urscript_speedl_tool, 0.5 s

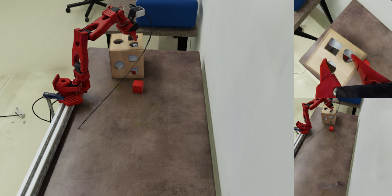R -64 563 985, 34 88 34, 67 2 -74, 56. Camera 728, 0 67 74, 100 1 0

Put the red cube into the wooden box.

speedl(in_tool([-0.085, 0.085, -0.043, -0.16, -0.10, 0.62]), a=5)
rq_move(126)
